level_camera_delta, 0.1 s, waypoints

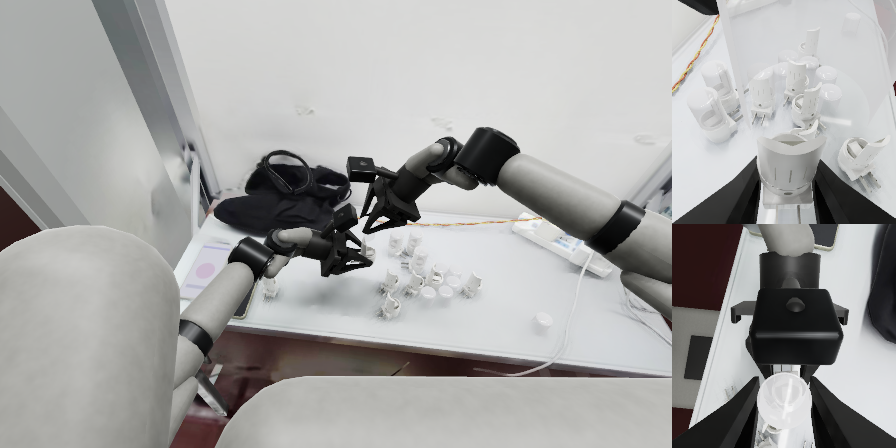R 61 440 430, -57 82 -5, -10 -1 100, 31. L 66 546 434, 91 41 7, 8 -1 -100, 31. Base. Camera 645, 1 72 70, 100 -1 0

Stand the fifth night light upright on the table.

R517504495501499500490 L503492495503484500490 B500500500
